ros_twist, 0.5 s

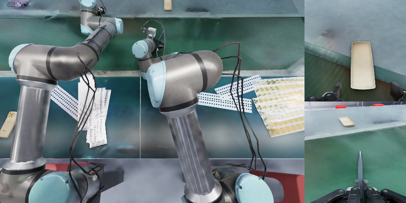R 817 -22 11, 75 -29 -60, -36 -93 0, 9. L 1010 404 38, 59 25 -77, 40 -92 0, 87. Camera 76 0 769, 39 1 -92, 1 -100 -1

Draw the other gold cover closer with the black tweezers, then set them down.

right_twist: {linear: {x: 0.001, y: 0.002, z: 0.043}, angular: {x: 0.00, y: 0.00, z: 0.00}}
right_gripper: {position: 0.000}
left_twist: {linear: {x: 0.000, y: 0.000, z: 0.000}, angular: {x: 0.00, y: 0.00, z: 0.00}}
left_gripper: {position: 0.087}
